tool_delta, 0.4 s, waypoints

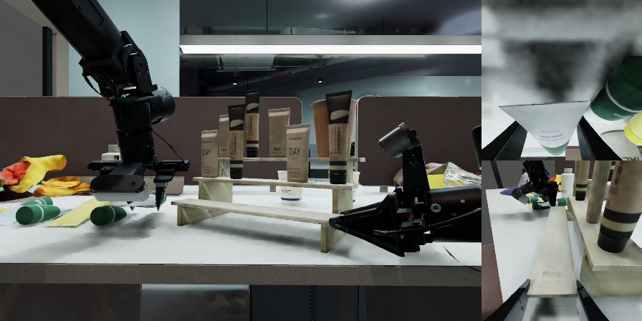R 136 77 353, -82 17 55, 56 1 83, 49. L -177 82 518, 0 93 37, -100 0 1, 46. Camera 116, 0 0 100, 100 0 0

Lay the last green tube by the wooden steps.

R500500500500500500493 L508505515500502501494
